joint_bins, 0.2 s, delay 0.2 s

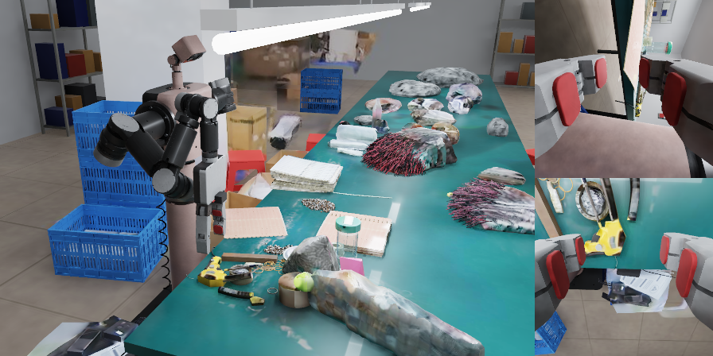R joints -34 74 -115 116 72 -148 -113, 333 -420 165, -2 1 -100, 2 -100 -1, 106. L joints -17 -102 86 -74 -139 78 88, 89 159 3, 86 -47 -21, 18 -11 98, 48. Camera 952 -1615 859, -32 88 -34, 94 34 0

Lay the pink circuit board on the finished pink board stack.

128 128 128 128 128 128 128 255 128 125 129 127 128 127 130 118
